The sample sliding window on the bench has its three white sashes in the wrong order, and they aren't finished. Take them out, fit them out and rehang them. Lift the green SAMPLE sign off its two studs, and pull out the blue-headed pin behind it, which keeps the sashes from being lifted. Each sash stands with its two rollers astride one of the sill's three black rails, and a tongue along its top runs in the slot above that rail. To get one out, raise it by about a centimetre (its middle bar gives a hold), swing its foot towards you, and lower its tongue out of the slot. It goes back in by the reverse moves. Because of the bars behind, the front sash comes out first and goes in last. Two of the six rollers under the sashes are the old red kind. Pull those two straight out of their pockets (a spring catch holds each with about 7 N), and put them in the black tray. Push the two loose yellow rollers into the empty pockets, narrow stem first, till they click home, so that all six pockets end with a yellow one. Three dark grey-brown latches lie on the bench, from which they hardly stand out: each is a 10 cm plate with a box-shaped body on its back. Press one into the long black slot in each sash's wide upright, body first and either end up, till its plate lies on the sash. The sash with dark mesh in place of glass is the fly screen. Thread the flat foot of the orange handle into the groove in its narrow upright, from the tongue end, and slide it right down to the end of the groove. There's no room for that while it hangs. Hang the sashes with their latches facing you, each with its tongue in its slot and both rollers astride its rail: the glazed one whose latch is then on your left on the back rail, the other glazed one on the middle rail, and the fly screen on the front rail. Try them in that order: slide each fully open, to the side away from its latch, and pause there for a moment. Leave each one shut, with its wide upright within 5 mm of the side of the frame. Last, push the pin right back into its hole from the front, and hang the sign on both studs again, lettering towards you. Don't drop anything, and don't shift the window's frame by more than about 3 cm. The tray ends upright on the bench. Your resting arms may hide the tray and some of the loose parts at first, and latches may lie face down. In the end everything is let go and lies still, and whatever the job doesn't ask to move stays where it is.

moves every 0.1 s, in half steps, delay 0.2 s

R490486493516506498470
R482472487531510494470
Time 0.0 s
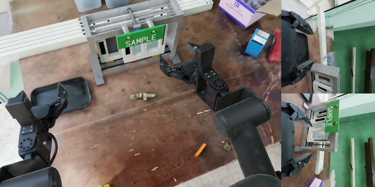C563 R527658380456526586589499546108e586654246 L420657342480527594598499522108e459654203

R466480474533510495474e523498478
R469480475535510496486e531496494
R469482475534508487500
R469482475530508481500
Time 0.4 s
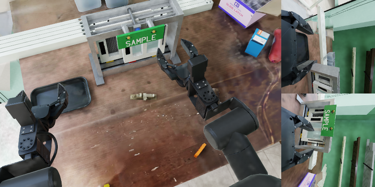C563 R524650378464507593592487536080e587654242 L420657342480527594598499522108e459654203

R469480475527504475500e532492525
R476480476525504469500e545488536
R479480479523502464500
R477482479518500464500
